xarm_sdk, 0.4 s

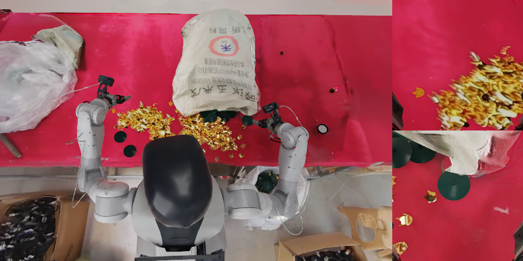R 455 -437 171, 74 32 -59, 40 -92 1, 126. L 559 346 236, 80 -21 -56, -26 -97 -1, 126. Camera -46 -49 1168, 38 -2 -92, -1 -100 2
right.set_servo_cartesian([454.9, -436.6, 170.7, 179.0, -53.6, 24.4])
right.set_gripper_position(850)
left.set_servo_cartesian([559.3, 345.7, 235.6, -178.7, -55.9, -15.9])
left.set_gripper_position(850)

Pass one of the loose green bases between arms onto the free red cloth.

left.set_servo_cartesian([526.8, 342.5, 213.9, -176.5, -49.7, -21.8])
left.set_gripper_position(798)
